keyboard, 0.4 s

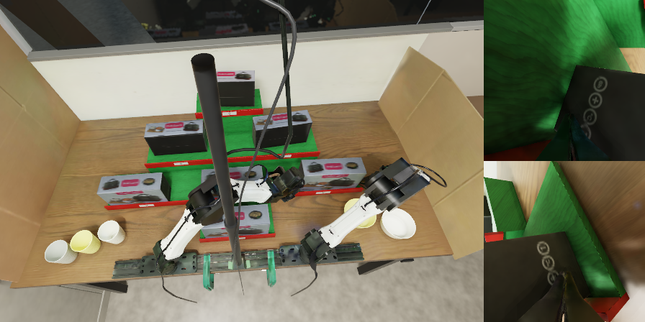R 464 928 492, -53 63 57, 52 77 -37, 0. L 204 935 477, 53 71 47, 61 -70 37, 0. Camera 972, -2 84 54, 100 3 0

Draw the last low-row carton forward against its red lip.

R> d1 f1 s10 L> f2 s9 q1
